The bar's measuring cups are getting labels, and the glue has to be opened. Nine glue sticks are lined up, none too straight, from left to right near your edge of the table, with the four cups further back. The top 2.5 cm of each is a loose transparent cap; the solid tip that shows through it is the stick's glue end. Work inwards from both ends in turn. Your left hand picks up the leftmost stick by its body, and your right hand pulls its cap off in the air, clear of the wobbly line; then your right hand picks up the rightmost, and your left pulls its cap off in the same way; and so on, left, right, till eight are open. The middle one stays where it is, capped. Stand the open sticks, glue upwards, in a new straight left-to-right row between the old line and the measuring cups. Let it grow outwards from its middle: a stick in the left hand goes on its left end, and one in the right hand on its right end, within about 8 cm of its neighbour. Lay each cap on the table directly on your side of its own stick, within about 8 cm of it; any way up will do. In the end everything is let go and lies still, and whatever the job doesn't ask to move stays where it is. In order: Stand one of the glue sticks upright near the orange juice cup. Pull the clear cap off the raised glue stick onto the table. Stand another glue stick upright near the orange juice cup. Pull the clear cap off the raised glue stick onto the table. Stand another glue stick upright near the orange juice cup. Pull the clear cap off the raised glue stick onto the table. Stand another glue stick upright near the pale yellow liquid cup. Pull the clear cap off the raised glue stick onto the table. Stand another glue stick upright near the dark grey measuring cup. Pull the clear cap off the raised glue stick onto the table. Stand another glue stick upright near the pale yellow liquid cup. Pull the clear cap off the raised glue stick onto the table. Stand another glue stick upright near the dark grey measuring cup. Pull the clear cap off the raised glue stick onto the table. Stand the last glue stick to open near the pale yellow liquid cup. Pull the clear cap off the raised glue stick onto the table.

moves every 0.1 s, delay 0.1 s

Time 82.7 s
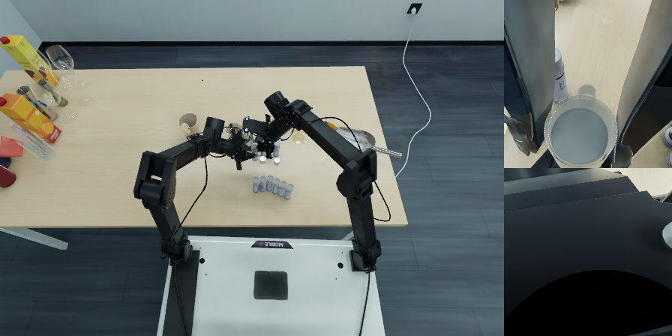C562 R498705378443582500501501600028 L500716379586550512515498401023

R499501502500500500476
R500501501500500500476
R500501501500500500476
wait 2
R500493501
R500485501
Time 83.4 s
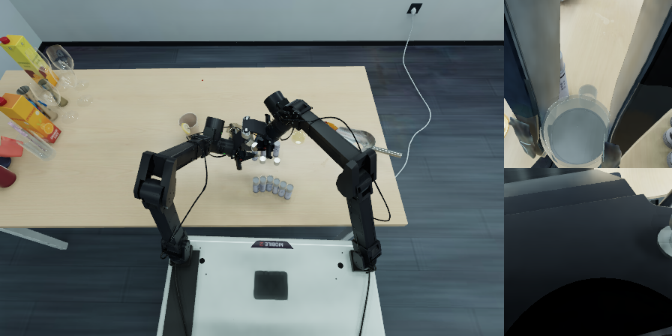C562 R497705378443582500501501600025 L500716379586550513516498401023

R500481501
R500482500
R501492499
R501500498
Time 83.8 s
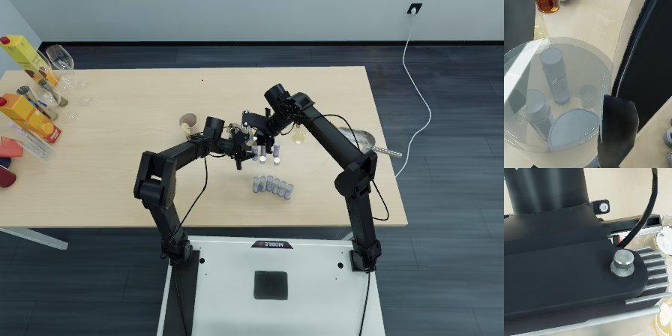C562 R497698379442582501502500600025 L500716379586550513516498401023

R501503498
R500502499
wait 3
R510503499499503499490 L496503508500496500490
R519504499499506499490 L491505517500491500490
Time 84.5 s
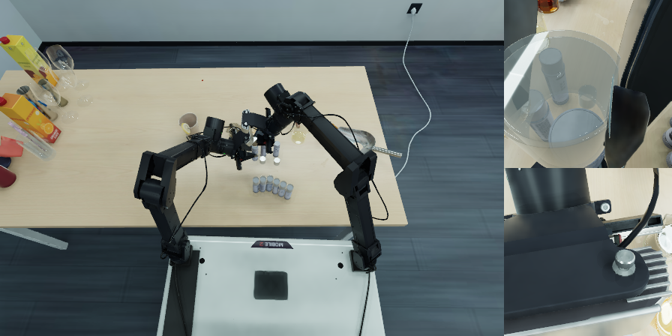C562 R497698379443582500502501600025 L500716379586550513516498401023

R523502501501511500490 L486507526500486501490
R523499505503515501490 L483511532500483502490
R516500505502517502490 L484518530500484501490
R510502504502517502490 L486524525500486501490
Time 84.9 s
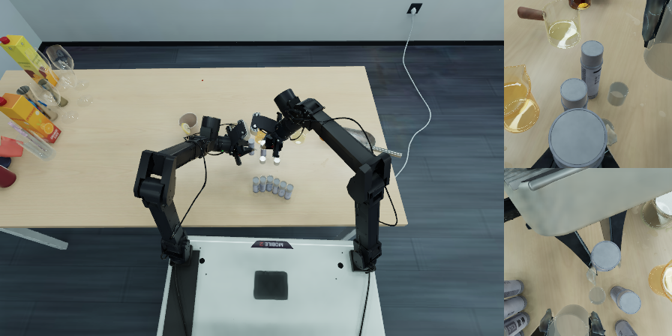C562 R505701378445583505513502599025 L497717386584550523528498404023

R507503503502517501490 L490527517500490501490
R507503503502518501490 L494525512501494501490
R507502503502518501490 L496520507501496501490
R508502504502518501490 L497516505501497501490
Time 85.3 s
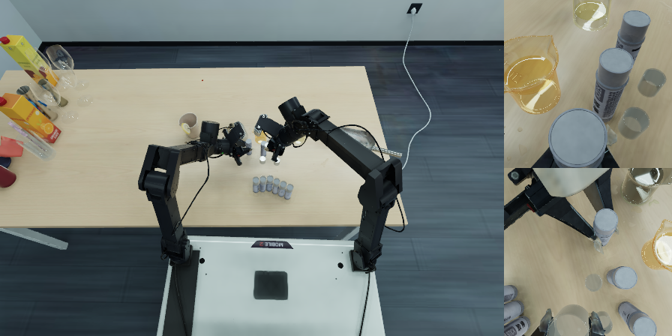C562 R509703377448583519536501593025 L494726391581550532538497408023

R508502504502518501490 L497509505
R508503503501518501490 L497506504
R509503503501518501490 L497504504500498501521
R509503503502518501490 L497504503500498502521
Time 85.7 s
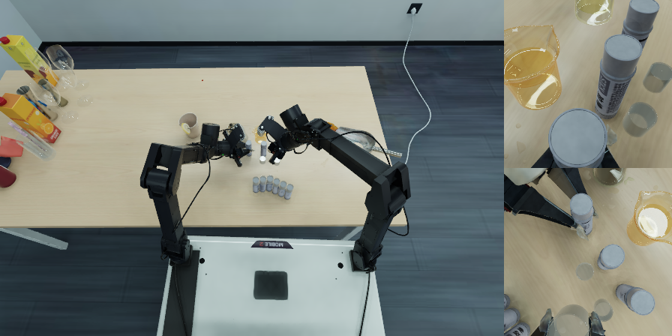C562 R513706377454584529555501583025 L494728392581549533539498408024

R508502504502517501490 L493493501500498502518
R507501504502515501490 L488482499
R506500503502512501490 L481472497500499503500
R505500503502510501490 L477471494500501504500
